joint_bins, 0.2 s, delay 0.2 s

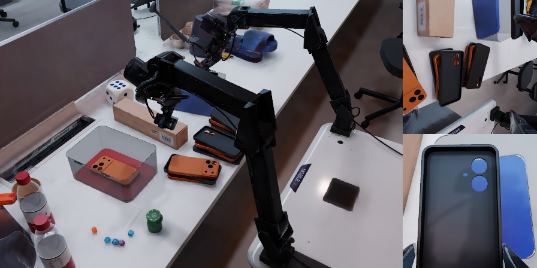R joints 15 119 115 -56 -4 8, 503 -153 159, 44 20 -88, 17 -98 -14, 81. L joints -5 104 110 -78 41 -16, 378 156 253, 15 -69 -71, 3 -71 70, 87. Camera -120 866 853, 40 -66 -63, -85 -52 0

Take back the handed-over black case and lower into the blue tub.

125 134 139 123 131 121 196 128 128 127 128 128 128 255
